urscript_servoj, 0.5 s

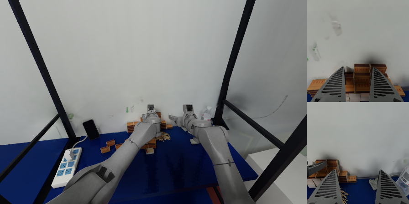R joints -41 -1 -9 -112 6 -57 -7, 732 -144 194, 89 8 -44, 9 -100 0, 119. L joints 20 -2 31 -71 -31 28 42, 805 58 148, 89 10 -44, 12 -99 0, 78. Base. Camera 54 25 685, 87 0 -49, 1 -100 1
servoj([-0.7119, -0.0161, -0.1524, -1.9503, 0.1097, -0.9872, -0.1260]) # right
rq_move(2) # right
servoj([0.3544, -0.0320, 0.5389, -1.2386, -0.5392, 0.4886, 0.7342]) # left
rq_move(89) # left
set_base([0.000, 0.000, 0.0000])

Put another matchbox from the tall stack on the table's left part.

servoj([0.3380, -0.0380, 0.5389, -1.1987, -0.5366, 0.4691, 0.7210]) # left
rq_move(85) # left
set_base([0.000, 0.000, 0.0002])
